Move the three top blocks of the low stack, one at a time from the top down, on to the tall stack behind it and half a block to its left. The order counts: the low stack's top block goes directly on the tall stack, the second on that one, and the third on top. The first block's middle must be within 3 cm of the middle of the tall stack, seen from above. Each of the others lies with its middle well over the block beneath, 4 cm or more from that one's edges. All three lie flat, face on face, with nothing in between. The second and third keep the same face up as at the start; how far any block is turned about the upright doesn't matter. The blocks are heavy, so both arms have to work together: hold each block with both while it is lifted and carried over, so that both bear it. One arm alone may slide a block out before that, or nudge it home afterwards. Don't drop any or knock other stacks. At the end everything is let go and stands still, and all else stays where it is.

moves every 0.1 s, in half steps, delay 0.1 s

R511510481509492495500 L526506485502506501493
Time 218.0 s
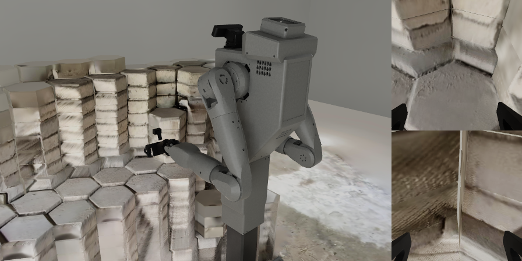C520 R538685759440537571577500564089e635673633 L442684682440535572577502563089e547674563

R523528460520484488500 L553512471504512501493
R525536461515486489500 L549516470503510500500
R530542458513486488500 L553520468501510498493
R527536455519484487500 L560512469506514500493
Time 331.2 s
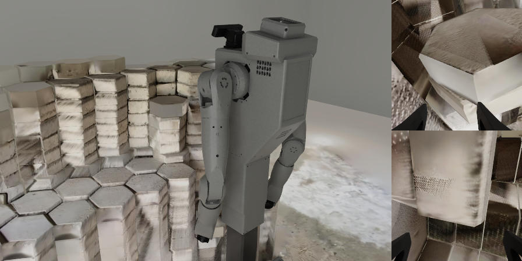C520 R559799716407532519469405506089e632679676 L515793673504530595595528487050e526680573

R490502497 L506494500503510537505e475498489
R491502495 L503496497502510538500e471498488
R493504496 L497494497502512538505
R493504496502502501500 L486490504505508538500
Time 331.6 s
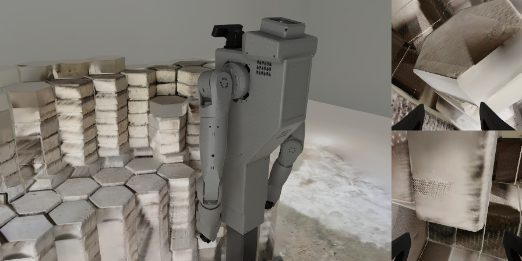C520 R558799716407532519469405506089e630680676 L519793672504529596583552480056e523680572

R490502497 L495494506505508538509
R490502497 L503498505502510538507
R491502498 L502500507503510537512
R494502500 L499500507505510538509
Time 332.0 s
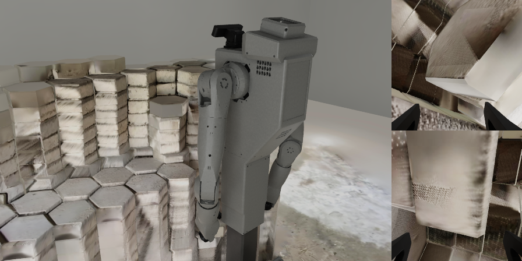C520 R557800715407531520469405506089e628680676 L518791674503527596565573478065e521680572

R494502498 L494502508503510539514
R494502498 L494502508502508538510
R493502496 L496502507503510537514
R493502496 L498504506503510537510
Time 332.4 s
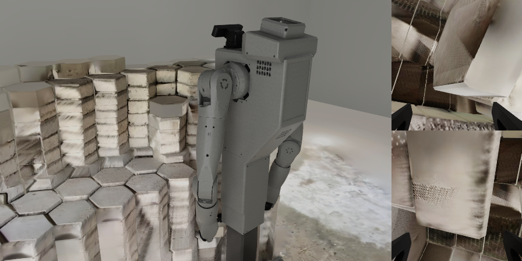C520 R557800715407531520469405506089e626680676 L518791676503525597542588476081e519680574

R494500498 L497504503502506523506
R495500496 L495500503501500508500
hold
hold
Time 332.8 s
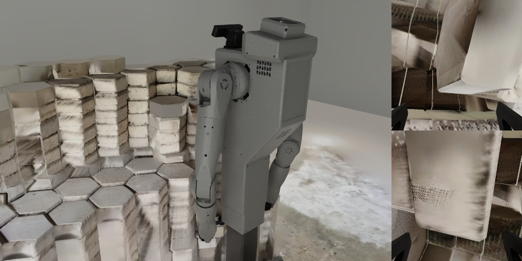C520 R556800715407531520469405506089e626681676 L517792676503525597528593475088e518681576

hold
hold
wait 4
R490504502
R482506503499502502500
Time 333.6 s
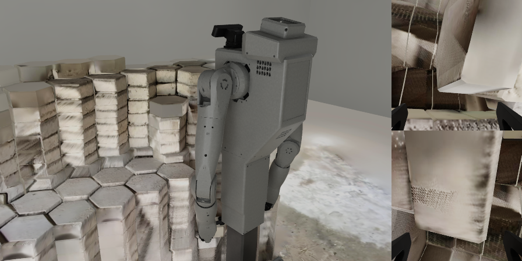C520 R556801715407531520469405505089e625681676 L517792676503525597528593475088e518681576

R476506503
R473502504
R479502506
R484504507
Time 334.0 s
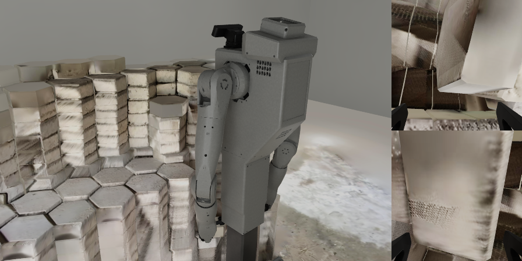C520 R552802714407531520469405506089e621681676 L517792676503525597528593475088e518681576

R486506507
R486506504
R486502504
R492500504499502504460 Le512500502
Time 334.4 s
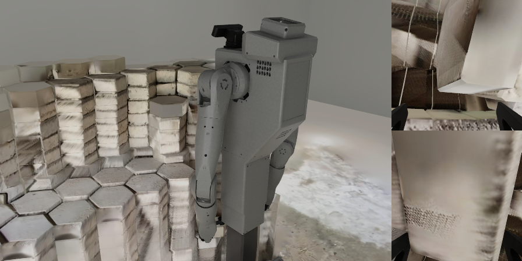C520 R550803715407532520468405506089e618682676 L517792676503525597528593475088e518681576

R499500504499502504460 Le512500502
R500498503500500506460 L504500501
R500498503500500506460 L514500499
R500498503500500506460
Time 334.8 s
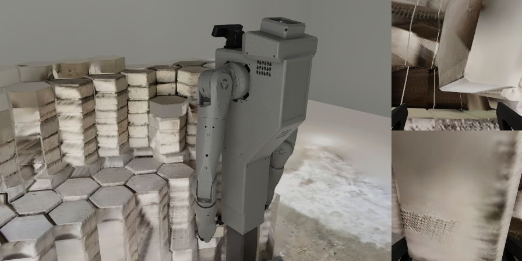C520 R549803715408533520468405506080e617682676 L516791677502524597527593476088e518681576

L496500499
hold
hold
hold
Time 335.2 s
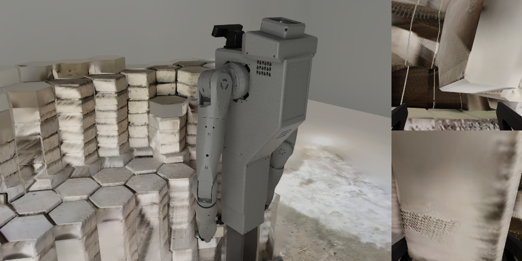C520 R549803715408533520468405506080e617682676 L516791677502524597528593476088e519681576

hold
R499492504499500502490
R498488506498500499490
R496486505
R498486506
R499486507
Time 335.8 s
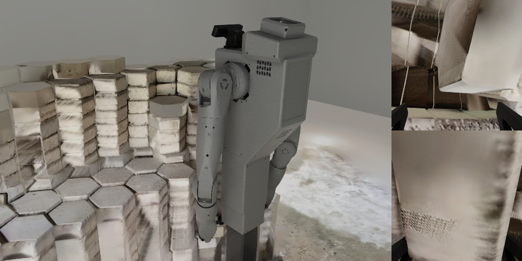C520 R549802714408535520466406508080e622681675 L516791677502524597528593476088e519681576

R498486512500500500490
R498486514
R500488513
R500490513
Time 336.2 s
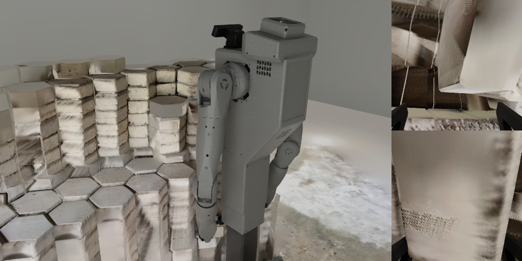C520 R549802713409536519465407509080e625681674 L516791677502524597528593476088e519681576

R500490513
R500490513
R500492513
R498492512
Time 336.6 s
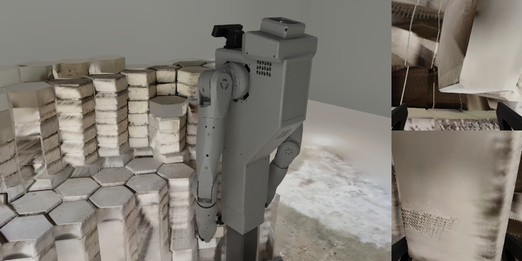C520 R549802713409536519465407509080e626681674 L516791677502524597528593476088e519681576

R499492510
R499494510
R499494510
R499494510
R499494510
R499494510
R499494510
R499494510
R499494510
R499494507
R499494510
R499488510
R497482510501502498490
R497474510
R495470509501502498490
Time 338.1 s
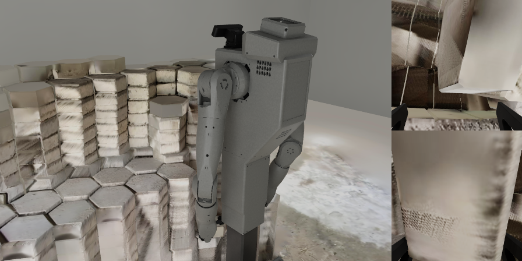C520 R549801714410539518463408509080e628680674 L516791677502524597528593476088e519681576

R495468509
R495466509502502501490
R493464512
R491462516503502503490
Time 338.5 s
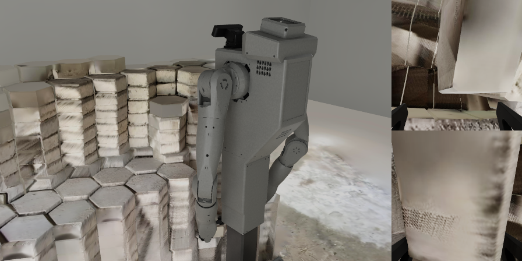C520 R548798713411543517458410511080e635678672 L516791677502524597528593476088e519681576

R489460519503502503490
R488458521
R488458521503504505490
R486460522503504505490 Le513500503
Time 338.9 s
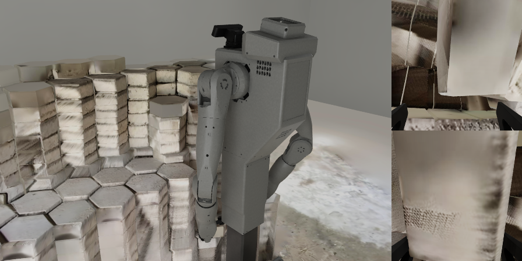C520 R548795712413547516455412513079e641677671 L516791677502524597528593476088e519681576

R487466525505504507490 Le514500502
R487466525505502507490 L506500500
R482464527506504505490 L510500501
R484464526506504505490
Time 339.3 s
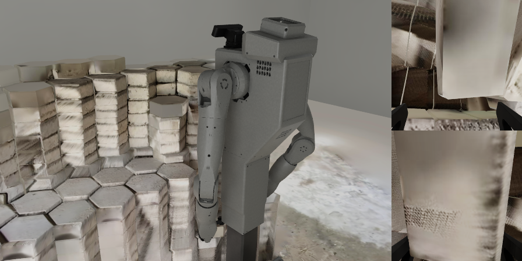C520 R547794712414548516454412514078e643676671 L516791677502525597528593476088e520681576

R485464527506504508490 L493500502
R482462527506504508490 L496500499
R483464530506504508490
R484468528506504508490
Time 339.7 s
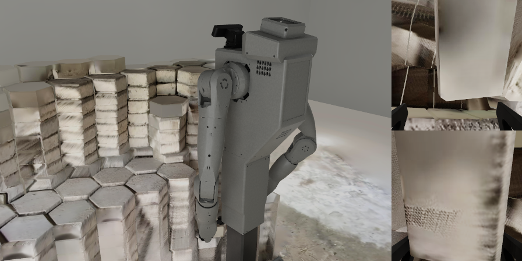C520 R547792712415550515451414514078e645675670 L516791677502524597528593476088e520681576

R486470530507504511490
R486472530507504511490
R486472530507504511490
R485472527508504509490
R486472530508504509490
R486472530508504509490
R486472530508504509490
R486472530508504509490
R487472528508504509490
R484472528508504509490
R486472530508504509490
R500500500500500500490
hold
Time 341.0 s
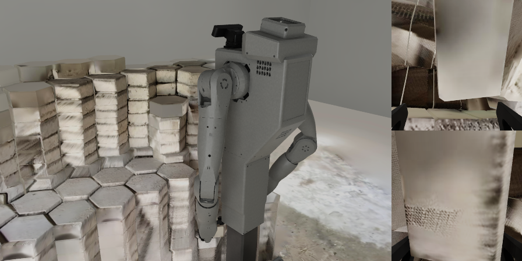C520 R547791712415550515451414514077e646675670 L516791677502525597528593476088e521681576

R502506504
R506512502
R507520501
R510524498
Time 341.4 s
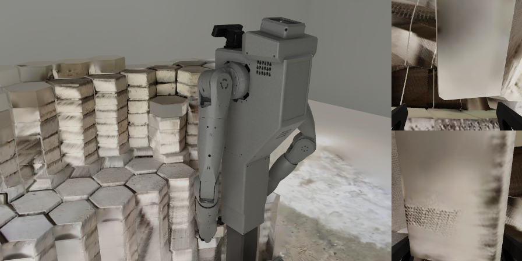C520 R547793712414549515453413516077e644675671 L516791677502525597528593476088e521681576

R511528499
R513532497504498493490
R513528497504498493490
R510524498503500490490
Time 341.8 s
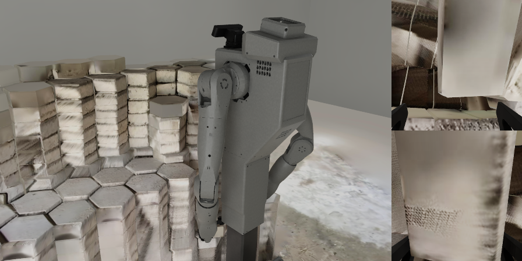C520 R548794712412545516457411515077e642676671 L516791677502525597528593476088e521681576

R510520498502498488490
R508520496502498488490
R508520496502498488490
R506514500502498486490 L500498500
R503506503500500487490 L500496500
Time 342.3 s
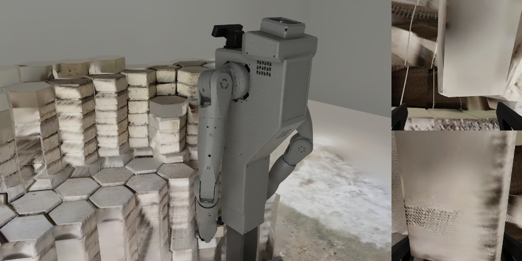C520 R548795712412545516457411515077e641676671 L516791677502525597528593476088e521681576

R500502503497500487490 L501496498
R499500502496500489490 L500496497
R500498500498500490490 L497498497
R499498502498500490490 L495496496
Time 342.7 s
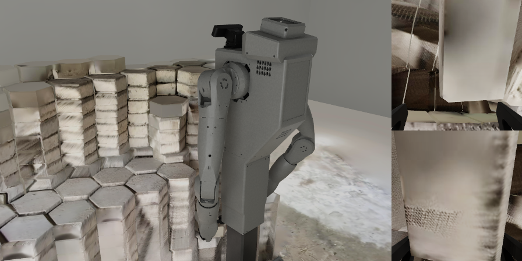C520 R547793713414549516453413516077e643676671 L517790677502524597528593476088e521681575

R499496502496500492490 L497496497
R497496500498500493490 L497496497
R497496500498500493490 L497498497
R497496500498500493490 L497498497
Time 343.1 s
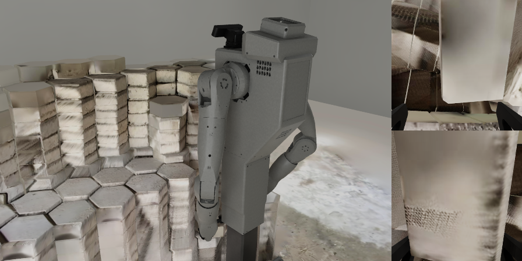C520 R547792713416552515450415517077e645675671 L518789677503524597528593476088e521680574

R496494502 L496498499
R497496500 L497498497
L495500496e510500498
L495502496e511500499
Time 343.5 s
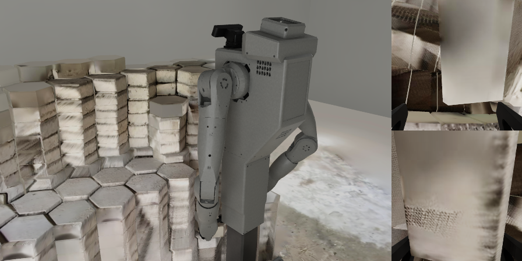C520 R546791713417554515449416517077e647674670 L517789677503524597528593476088e521680573

L500502497
L507500501
hold
L494500500
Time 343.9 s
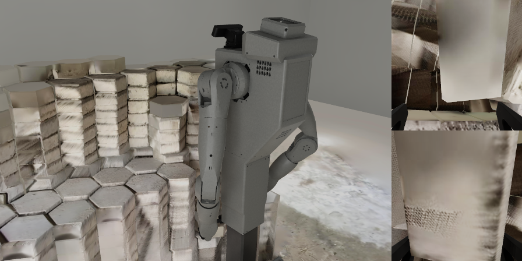C520 R546791713417554515448416517077e647674670 L517789677503524597528593476088e522680573

hold
hold
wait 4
L503510505500502500500
L507520511501506498500
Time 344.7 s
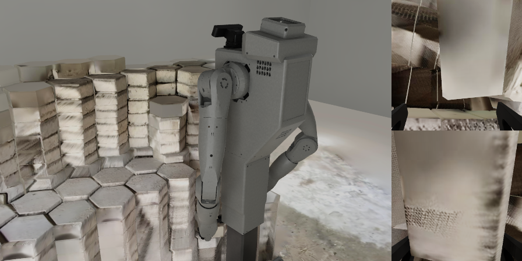C520 R546791713417554515448416517077e647674670 L517789676502525597528593476088e522680574

L510528516503508500500
L502522528504506501500
L495512537
L498506537
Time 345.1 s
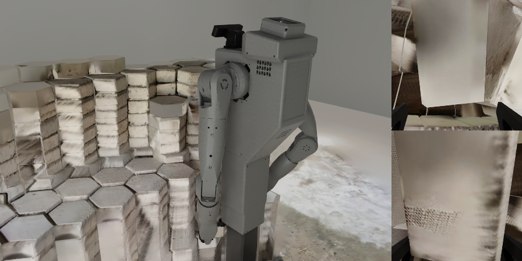C520 R546791713417554515448416517077e647674670 L519795678506524597528593475088e522682582

L502504535
L504506532
L501506533
L498504537
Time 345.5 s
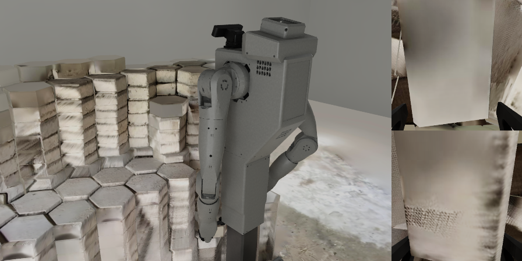C520 R546791713417554515448416517077e647674670 L519796683506524597528593475088e523683589

L498500527
L498500524
L499502520
L500504518
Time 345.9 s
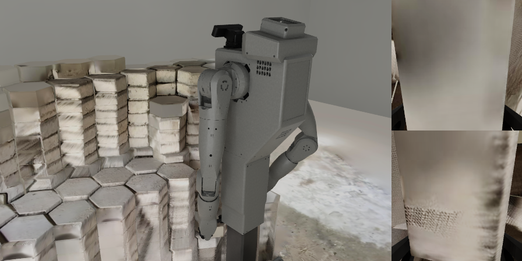C520 R546791713417554515448416517077e647674670 L519797688506524597528593476088e523683596

L500498516
L499498517
L500502516
L499504517
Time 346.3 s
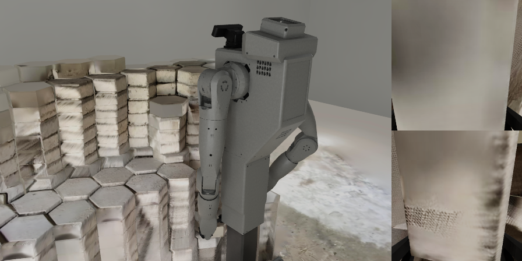C520 R546791713417554515448416517077e647674670 L520798690506524597528593475088e523683600

L500500521
L499498517500502500460
L499498510500502500460
L499500502499502502460
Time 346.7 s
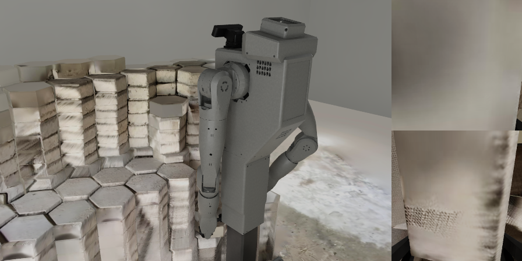C520 R546791713417554515448416517077e647674670 L520797693506523597528593476078e524683604

L502502501499502502460
L500502503499502502460
hold
hold
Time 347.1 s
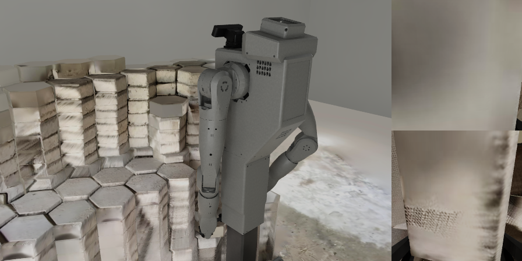C520 R546791713417554515448416518077e647674670 L520797693506523597528593476078e523683603

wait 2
R502504501 L500498503
R503510500 L500496503
R503514500 L500494503
R503516500 L499492502
R503518500 L499492502
R503520500 L497490503
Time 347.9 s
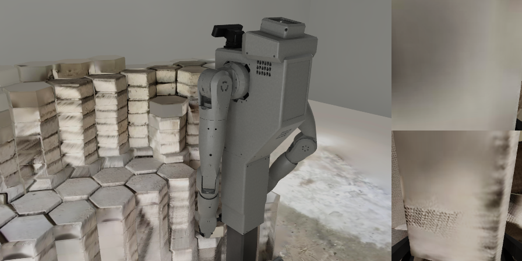C520 R547792713416552515451415519077e646675671 L520797693507524597526593475078e523683601

R501522498501498493490 L496488502
R503526497501498493490 L495488503502496494490
R504528498502498491490 L493486502504496495490
R501530498502496491490 L493484502505498494490
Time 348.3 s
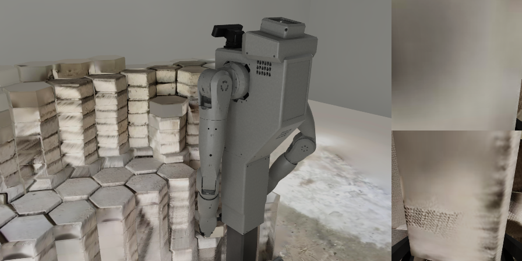C520 R547792714415550515453414520077e645675671 L521797693507526596524593473078e523683598

R500526497503496490490 L493486502504496493490
R500524497505496488490 L492488501505496491490
R498522496505496488490 L492488501505496491490
R498522496503496487490 L492488501505496491490
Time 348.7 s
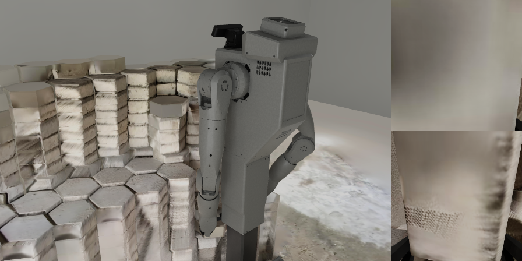C520 R548793714414549515454413520078e644676672 L521796693508527596523593472078e523683597

R498522496503496487490 L490488499505496491490
R497522495503496487490 L490490499504494493490
R500524494503496487490 L490490499505494494490
R500524494503496487490 L489490501505494494490
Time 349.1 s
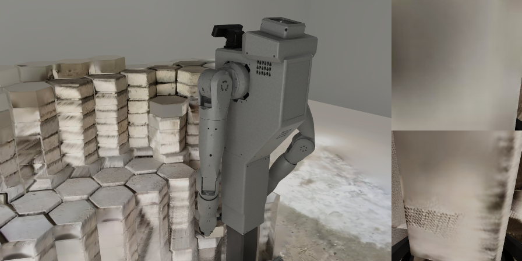C520 R548793715414549515454413520078e643676672 L521796694509527596524593472078e523683597

R500524494503496487490 L490492499505494494490
R498522493503496487490 L490492499505494494490
R497522495503496487490 L490490499505494494490
R498522493503496487490 L490490499505494494490
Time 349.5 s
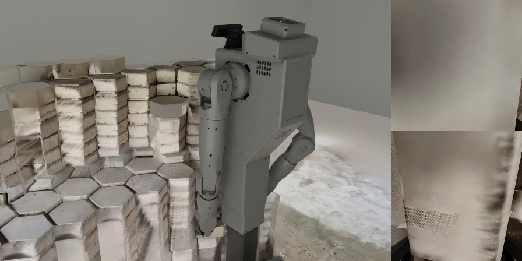C520 R548793715414549515454413520077e643676672 L521796694509526596524593472078e523683597

R498524493503496487490 L490492499505494494490
R500524494503496487490 L490490499505494494490
R500524494503496487490 L490490499505494494490
R498522493503496487490 L490490499504494495490
R498522493503496487490 L490490499504494495490
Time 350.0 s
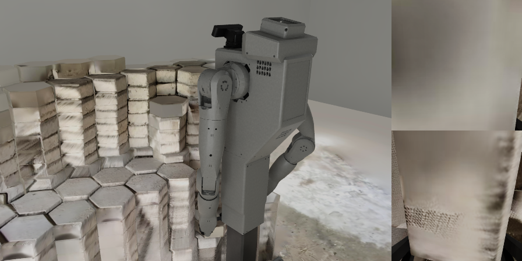C520 R548793715414549515454413520077e643676672 L521796694509526596524593472078e523683597

R504524495503498490514 L489490501505494494490
R511526496503498490514 L490492499505494494490
R511524496502498491513 L488492498505494494490
R510514482 L488492498505494494490
